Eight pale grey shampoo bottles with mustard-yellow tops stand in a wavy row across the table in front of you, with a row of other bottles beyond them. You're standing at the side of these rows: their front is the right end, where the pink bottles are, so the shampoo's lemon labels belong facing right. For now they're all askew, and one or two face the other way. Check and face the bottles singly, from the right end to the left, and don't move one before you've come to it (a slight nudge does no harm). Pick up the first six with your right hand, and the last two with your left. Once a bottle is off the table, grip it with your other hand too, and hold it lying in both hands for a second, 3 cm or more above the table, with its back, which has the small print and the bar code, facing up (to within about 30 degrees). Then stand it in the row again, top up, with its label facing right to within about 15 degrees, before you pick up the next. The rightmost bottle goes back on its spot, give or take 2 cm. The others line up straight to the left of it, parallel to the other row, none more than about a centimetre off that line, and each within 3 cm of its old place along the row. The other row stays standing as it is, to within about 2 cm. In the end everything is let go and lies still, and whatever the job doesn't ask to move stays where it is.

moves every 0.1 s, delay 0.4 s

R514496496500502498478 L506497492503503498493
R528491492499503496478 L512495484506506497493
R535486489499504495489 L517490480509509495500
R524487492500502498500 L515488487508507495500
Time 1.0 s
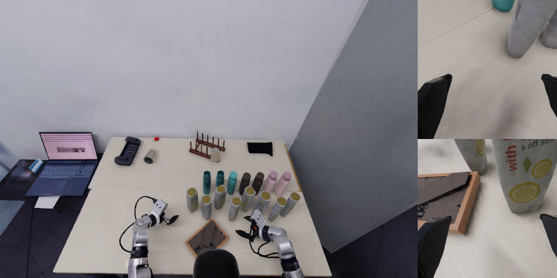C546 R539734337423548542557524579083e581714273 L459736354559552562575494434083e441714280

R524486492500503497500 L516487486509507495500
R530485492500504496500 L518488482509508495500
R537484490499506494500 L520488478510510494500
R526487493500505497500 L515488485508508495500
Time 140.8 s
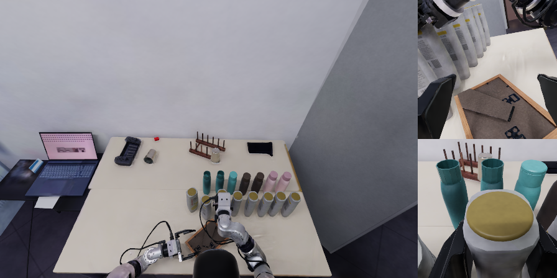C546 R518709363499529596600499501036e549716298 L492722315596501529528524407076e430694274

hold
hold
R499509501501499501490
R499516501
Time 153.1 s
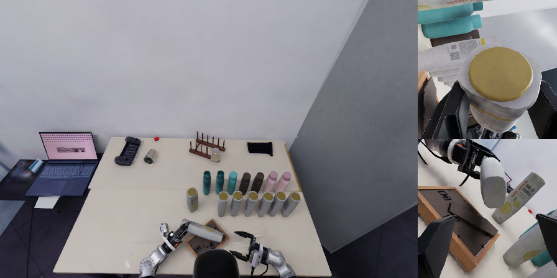C546 R527723315406502533525437573075e582714259 L483722333569475568491404474044e450727259

R471498508
R464498510
R463500510
R465501510 Le510505502
R468502509 Le512506502
R478502506
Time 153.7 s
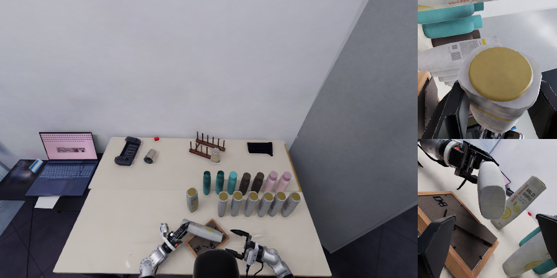C546 R519722317406500533525436573075e580717261 L483722333569476568491404475044e450728259

R482502504500500499479 L497502500
R484501504500500499479
R484501504500500500489
R490501502 Le510505502
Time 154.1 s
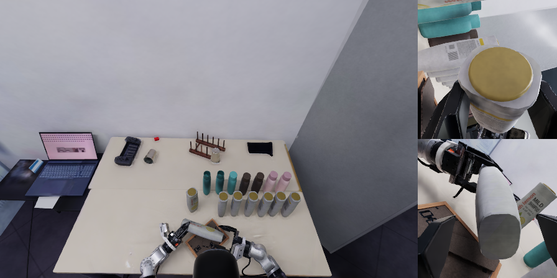C546 R508722321406501533525436573075e576721266 L482722333569475568491404474044e452729260

R493501501 Le511505503
R495501501
R496500501500500500460
R497500500500500500460
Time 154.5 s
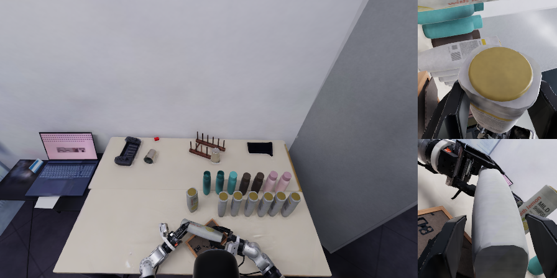C546 R504722322406501533525436573055e573722268 L482722333569475568490404475044e453729260

R498500500500499500475
R498499500500499500476
R499499500500499500477
R499500500500500500477
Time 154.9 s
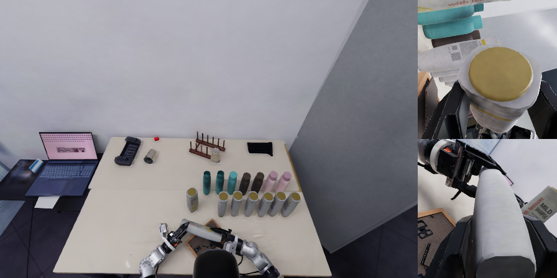C546 R503722322406502533525436573039e573723269 L482722333569476568491404475044e455730260

L502501499500500500521
L502500499500500500521
L501501499500500500516
R499496499 L500502500
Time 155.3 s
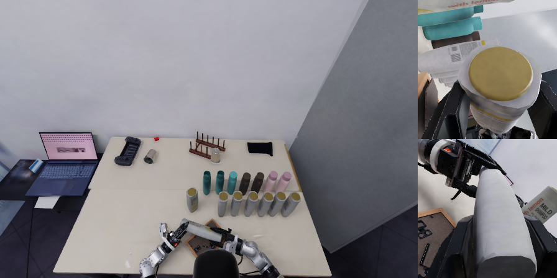C546 R503722323406502533525436573039e573723269 L482722333568475569491404474044e455730261

R499496499 L499503501
R499496499 L499503501
R500496499 L500503500
R500496500487500507490 L500505501499499501518
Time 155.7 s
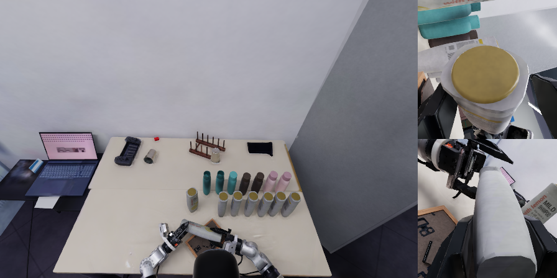C546 R502723323406503533524437574039e572723269 L483721333569474568490404473064e455730261

R500497500472500512490 L500507501499499500518
R500499500462500514490 L500509501499498500510
R499501499452499517490e496504495 L500507501
R499500498445499520490e495504496 L500504501499497499500
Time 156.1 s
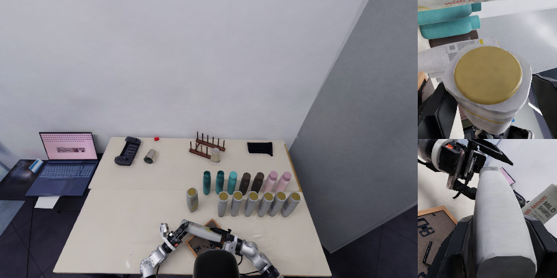C546 R502723322406502533525439575039e572723269 L483721333568474568490404474072e456730261

R500500498440499522490 L500502502499497499500
R500500496440498522490 L500501502499497499500
R498499496439498523490 L499501502500497500500
R498497495440497524490 L499500501500497499500e511504499
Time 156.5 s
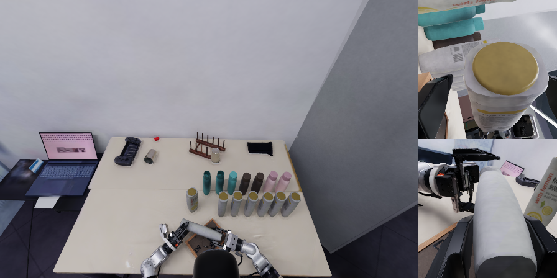C546 R502723323406502534533483593039e572723268 L483723333567475570491404474081e456731260

R498496494440497525490 L499500501500496499500e512504499
R499497494440497525490 L499501501499497500500
R499495494461496518490
R499492494483496511490
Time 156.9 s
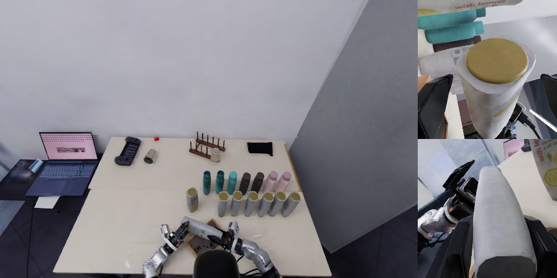C546 R502724324407503536529565570038e570725269 L483723334564473572490404474081e458731260

R499494496497497505490e496502500
R499495496500498503490e496502500
R499496496500498503490
R499497496500498502490
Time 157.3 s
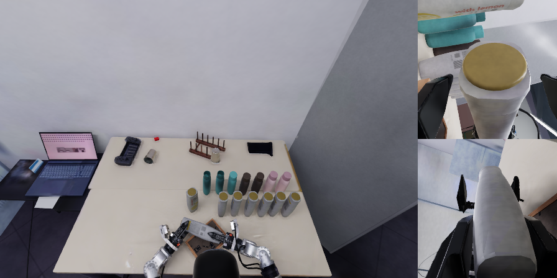C546 R502724323406504534514595527038e567726270 L483723335562474574490404474081e461732260

R498496497500498503490
R499496498500498503490
R499497499
hold
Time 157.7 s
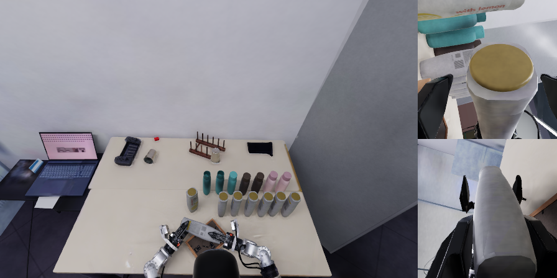C546 R502724323406504534513595527038e566726270 L483723335562474574490404474081e461732259

hold
hold
hold
hold
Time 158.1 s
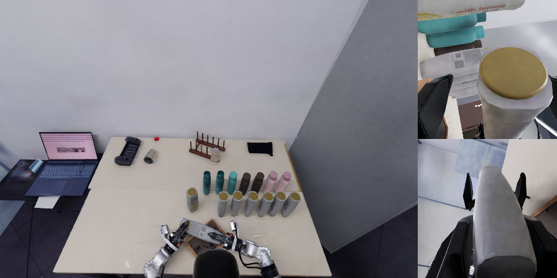C546 R502723322405502532511596527038e566726270 L483723335562474574490404474081e461732259

L499496501500500500479
L499494501500501500479
L499493501500501500488
L500494501501501500460
L500496501501501500460
L500498501501501501469
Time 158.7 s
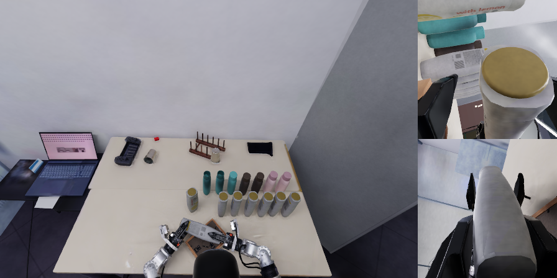C546 R502723322405501532510596527038e566726270 L482723335562474574490404475062e461732260

L500500501500501501479
L500501501500500501479
L500501500500500501480
hold
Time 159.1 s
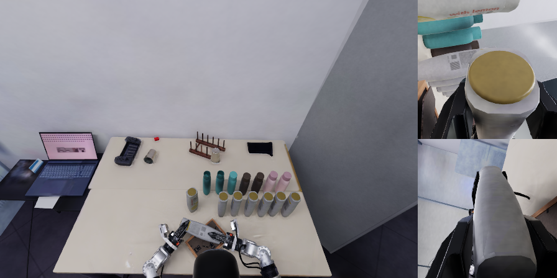C546 R502723322405501532511596527038e566726270 L482721335562473574490404474037e460732260

hold
hold
hold
hold
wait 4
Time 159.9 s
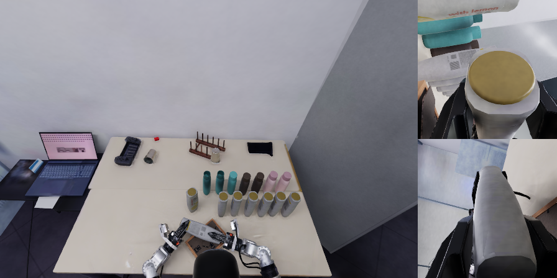C546 R502723322405501532510596527038e566726270 L482721335562473573490404474036e460732260

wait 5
L500500500499500500529
L500500500499500500529
L500499500500500499521
L500496500
L500497500
L500497500
hold
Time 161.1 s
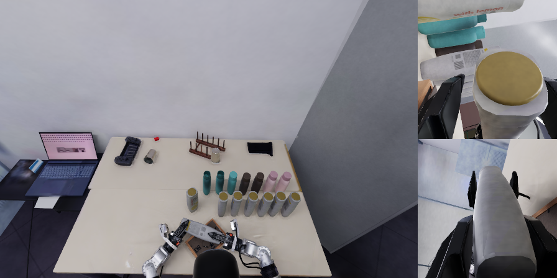C546 R502723322405501532510596527038e566726270 L482722335563476574492403475063e460732260

R500500500521500492490 L500499500500500499518
R500500500542500484490 L500500500500500500518
R501502501557501478490e500501492 L500501500500500500510
R502503502560502477490e502500490
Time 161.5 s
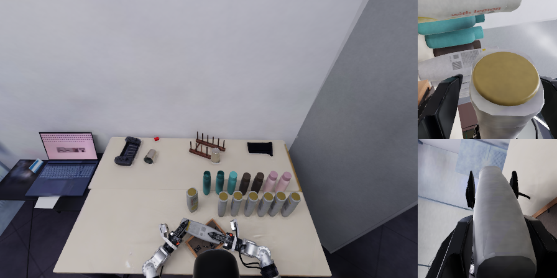C546 R502723322405501532510596527038e566726270 L482722335562474574491404474064e460732260

R501502503562502477490 L501501501e506501504
R500499502563501477490 Le506502504
R500499501563501477490 L500503501
R500499501563500477490 L499503500
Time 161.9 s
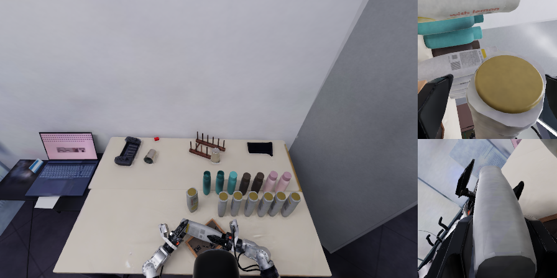C546 R502723322405501532525564573038e567726268 L482721335562474574490404474081e460732260

R500501501563501477490
R500501501563501477490 L501501500
R500500500563501478490
R500499500562501479490
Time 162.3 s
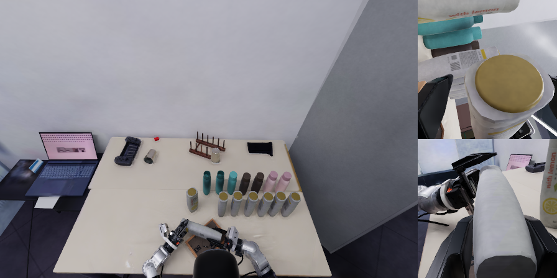C546 R502723322405502532532490594038e568726266 L482721335562474574490404474081e461732261

R501498500562500479490
R501498500562500479490
R501499500562500479490 L500500500
R502500501561500480490
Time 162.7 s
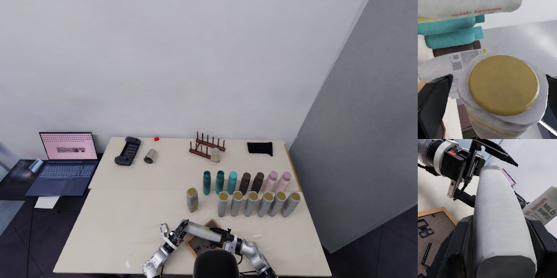C546 R502723322406504533518422560038e568726268 L482722335562475574491404475081e462732261

R501498501540499488490 Le504501504
R501497501519500496490 Le504501504
R501494502506500502490
R501492501503501503490
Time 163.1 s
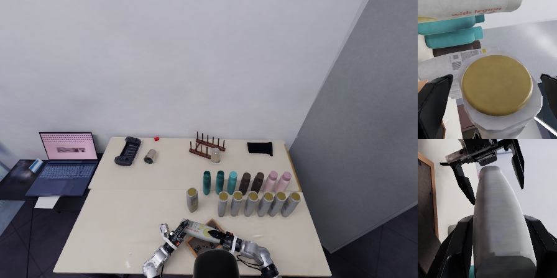C546 R502723322406504533493401491038e568725270 L482722335562474574491404474081e462732261

R501493501502501504490
R501493502502501504490
R501495502502501503490
R501498502
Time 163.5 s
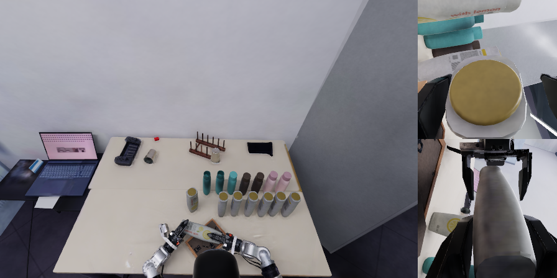C546 R502724322406505532486404475038e568726270 L482722335562474574490404474081e463733262

hold
hold
hold
hold
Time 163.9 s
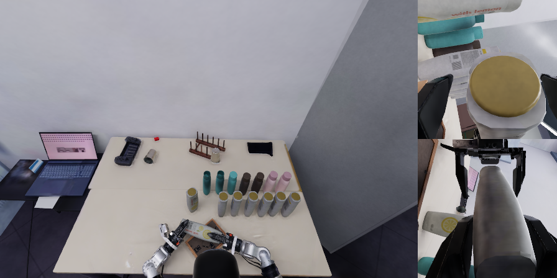C546 R502722322406502533489404474038e568726270 L482722335562474574490404474081e463733262

hold
L499499500500499499479
L498498499499497498479
L498498498499497498460
L498496498501498499460
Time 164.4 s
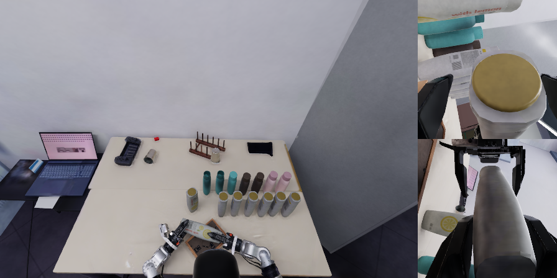C546 R502722322406502533489404473038e568726270 L482722335562474574490404474081e463733262

L499497499501500499467
L499499499500500500479
L499499499500500500480
L499499499500500500480
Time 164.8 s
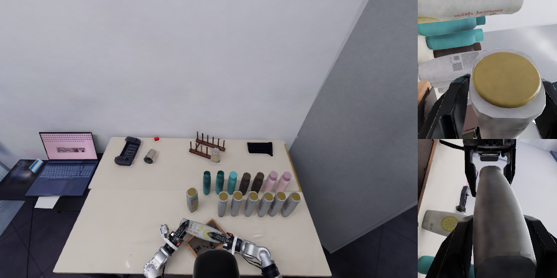C546 R502723322406502533489404474038e568726270 L482722335560474576490404475037e464733261

R500499500500500500538
R500499500500500500538
R500501500500500499528
R500506499499499498508 L500495500502500498490
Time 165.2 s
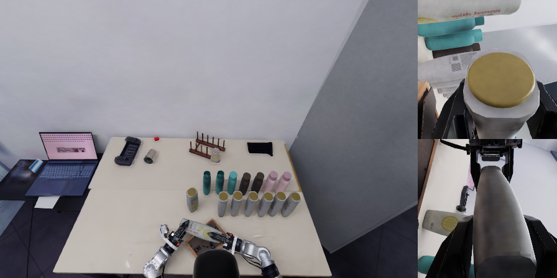C546 R502722322406502533489404474038e568726270 L482722335560474576490404475036e464733261

R500506499 L500495500502500498490
R500506499 L500496500
R500504499 L500497501
R515503494 L500498501
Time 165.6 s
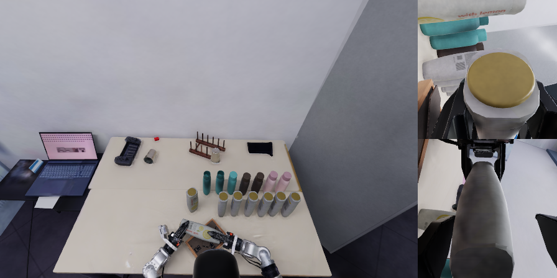C546 R502721322406499534491404473075e568726270 L482723335560477576491403477036e464733260

R529502489
R529497490
R527493490 L501494502501499504490
R529494490 L502490504502499508490
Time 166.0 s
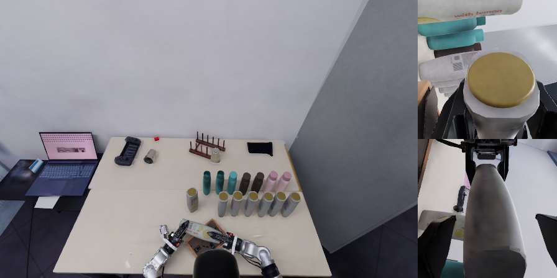C546 R503723322406502533489404474075e570725269 L482722335560475576490403476036e464733260

R533496489 L502487506503498511490
R533495490 L501487506502498512490
R530499493 L501483510502497517490
R528503497 L502479513504496520490e499497520
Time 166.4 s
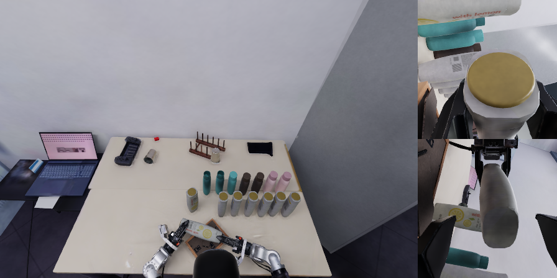C546 R515723318406502533489404474075e576721264 L482720336561476576493403475036e464733261

R517503500 L503477516505494522490e500496523
R509502501 L503479516504493523490
R504500501 L502481516502493524490
R504500501 L503479516503493523490
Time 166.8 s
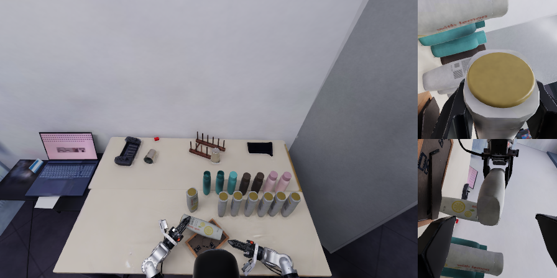C546 R525723314405500532491404473075e581716260 L483714339563485577512405471036e463732266

R503500501 L503480516503493522490
R503500501 L503481517503492522490
R502500500 L502482517503492522490
L503482516503491522490
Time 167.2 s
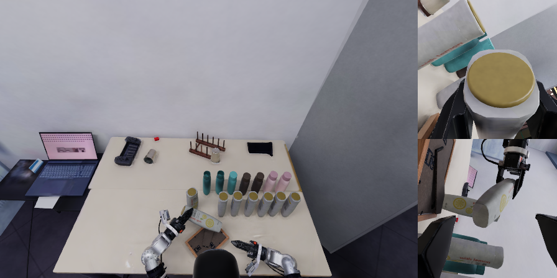C546 R526723314405500532491404473075e582715260 L484706345560498580540414468036e461729275

L504484515502490523490
L505484515501490522490
L508487515501489522490
L509491515500488522490
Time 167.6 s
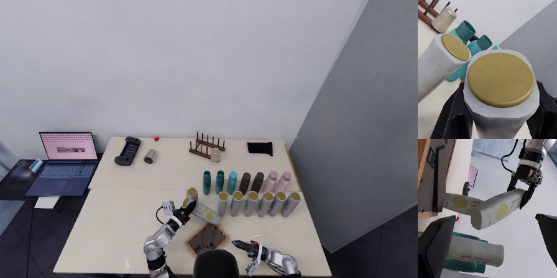C546 R527723315406501533490404473075e582715260 L486699350553510584564431467036e459724284

L512497516500486522490
L514500517500484522490
L515507517501484522490
L513510517501483522490
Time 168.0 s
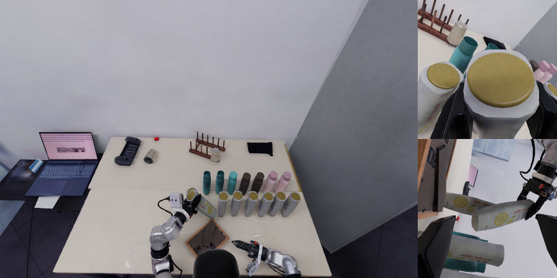C546 R527723315406501533490404473075e582715260 L492693354543520588582452471036e460717293

L507518517500484521490
L502519516500485518490
L495515514501487514490
L491510512502489510490
